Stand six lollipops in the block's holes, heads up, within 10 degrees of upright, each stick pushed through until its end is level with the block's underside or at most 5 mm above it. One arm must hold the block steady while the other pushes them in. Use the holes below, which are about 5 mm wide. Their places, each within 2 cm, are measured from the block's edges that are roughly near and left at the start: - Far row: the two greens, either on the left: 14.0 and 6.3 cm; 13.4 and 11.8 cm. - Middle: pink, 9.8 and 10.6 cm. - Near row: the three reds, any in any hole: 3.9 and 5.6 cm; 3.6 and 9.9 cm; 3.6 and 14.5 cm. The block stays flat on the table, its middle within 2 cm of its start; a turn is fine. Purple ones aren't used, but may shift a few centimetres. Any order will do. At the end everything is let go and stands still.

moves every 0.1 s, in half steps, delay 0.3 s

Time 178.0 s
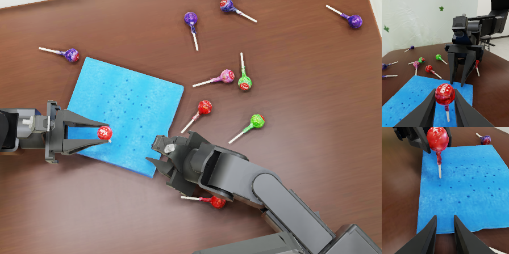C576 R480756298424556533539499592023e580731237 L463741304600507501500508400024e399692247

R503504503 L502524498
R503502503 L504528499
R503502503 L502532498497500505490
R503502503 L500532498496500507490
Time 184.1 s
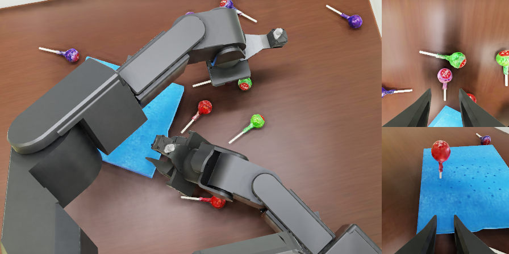C576 R480756298424556533539499592023e580731237 L515749335509600502524500403037e448685291

R503502503
R504502501 L504508501
R503502503 L504518501
R503502503 L506534501
R503502503 L504548501e523500505
R503502503 L503548497e523500505
R503502503 L497542495
R503502503 L498526498
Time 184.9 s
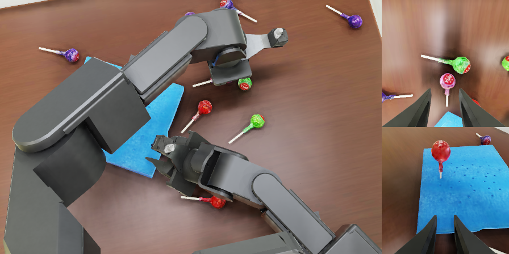C576 R480756298424556533539499592023e580731237 L517754337510599503524501403037e450685291

R503504503 L499518496
R503502503 L501510494
R504502501 L501508494
R503502503 L501506494
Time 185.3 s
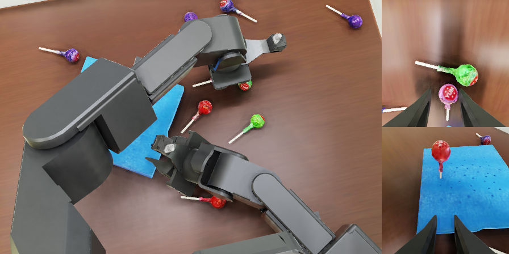C576 R480756298424556533539499592023e580731237 L516759337509600503525500403037e453685292

R503502503 L501506494
R503504503 L501506494
R503502503 L501504496
R504504501 L503504497500500502462
R504504501 L501504496500500502462
R503504503 L503502497498500500478
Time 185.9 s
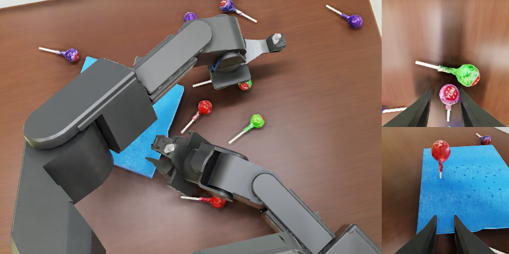C576 R480756298424556533539499592023e580731237 L516759337509600503525501403037e453685292

R503502503 L498504498498500500478
R504504501 L498504498500500500478
R503502503
R504504501 L498502498
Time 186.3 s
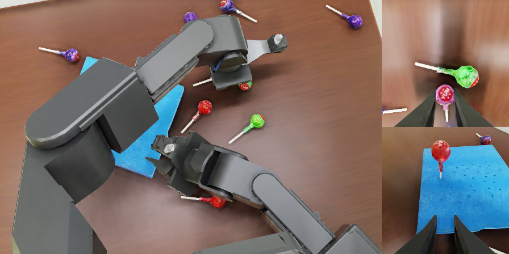C576 R480756298424556533539499592023e580731237 L517759337508600503524501403023e453685292

R503502503 L498502498
R503502503
R504502501
R503502503
R503502503
R503502503
R503502503
R504504501
R503502503
R503504503
R503502503
R503502503 L498488498
R503502503 L498472498498500498490
R503502503 L487434495505502477490
R503502503 L467402501513500460490
R503502503 L445402500515500448490
R504504501 L450416493517504442490
R503502503 L451430481515506442490
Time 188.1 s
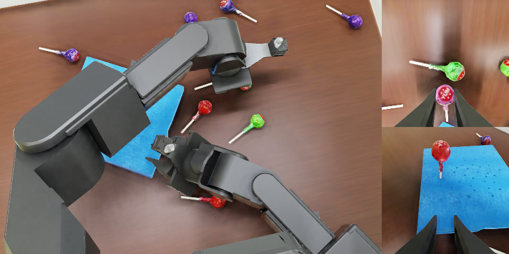C576 R480756298424556533539499592023e580731237 L514751334520598504523500403023e443686288

R503504503 L443434481514506444490
R503504503 L425440486515504448490
R503502503 L417446488515504450490
R503504503 L411454485513504450490
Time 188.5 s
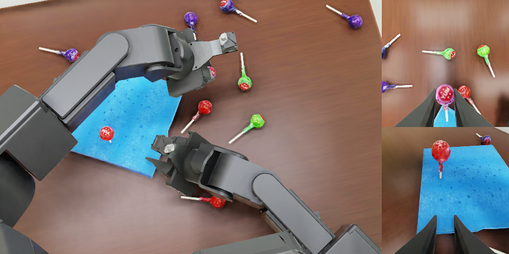C576 R480756298424556533539499592023e580731237 L505739330560579510518499402023e420687276

R503504503 L407462486513504452490
R503504503 L400472489508504453490
R503502503 L395480494506504454490
R503502503 L406492500505504458490e489506477
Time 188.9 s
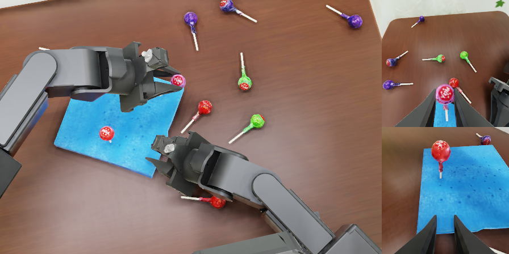C576 R480756298424556533539499592023e580731237 L490731322587548510509503400023e406688263

R503502503 L420500503503504460490e498496502
R503502503 L451508510501504467490
R503502503 L473524511501506486490
R503502503 L491514521503502495490
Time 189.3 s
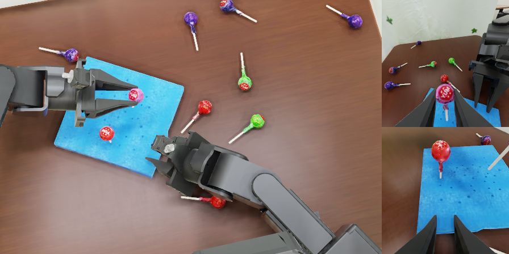C576 R480756298424556533539499592023e580731237 L473729317599514503502505400023e402689257

R503502503 L500504527
R503502503 L499498522
R504504501 L495496522
R504502501 L497490522
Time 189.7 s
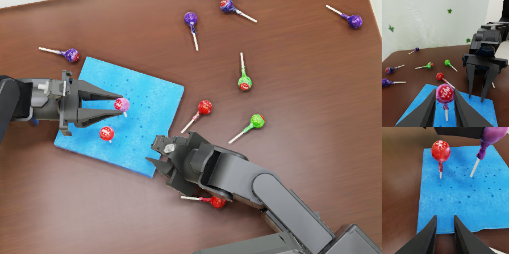C576 R480756298424556533539499592023e580731237 L470737315600507500500503400023e404689259

R503502503 L500488520
R503502503 L500484520
R503502503 L498482520
R503502503 L500482520
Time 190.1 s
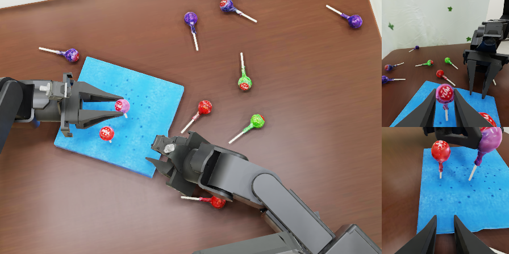C576 R480756298424556533539499592023e580731237 L469739315600508500500502400023e404689260

R503502503 L500482520
R503502503 L501484516
R503504503 L500492510
R503502503 L499496506
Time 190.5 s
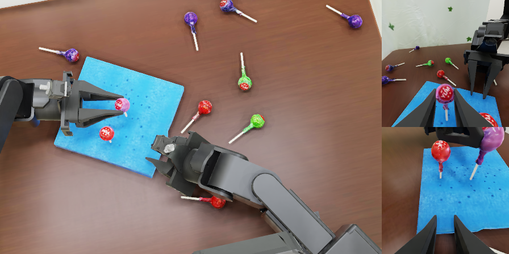C576 R480756298424556533539499592023e580731237 L469738317600508501500503400023e405689260

R503502503 L499496504
R503502503 L500496502
R503504503
R503502503
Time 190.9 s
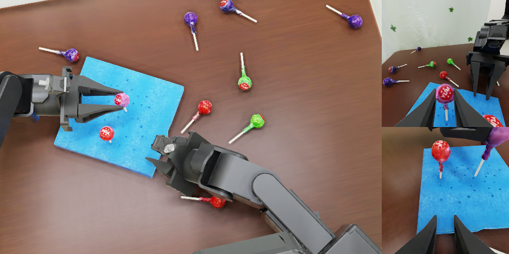C576 R480756298424556533539499592023e580731237 L469737318600508501501504400023e405688261

R503502503
R503502503
R503504503 L500506500
R503502503 L498512500
R503504503 L496518499
R503502503 L497522497
R503502503 L497518497
R503504503 L498510498
